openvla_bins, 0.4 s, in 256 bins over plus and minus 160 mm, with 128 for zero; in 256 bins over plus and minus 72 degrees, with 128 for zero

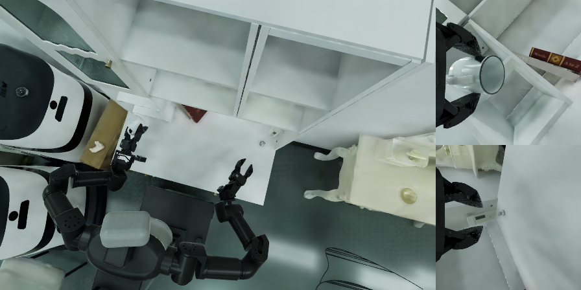R 176 103 1401, 49 -62 61, -69 -70 -16, 44. L -443 -126 1323, 36 -93 6, -69 -22 69, 81. Camera 1533, 0 -16 -99

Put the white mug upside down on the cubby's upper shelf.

128 128 128 128 128 128 123 114 96 83 159 84 122 184
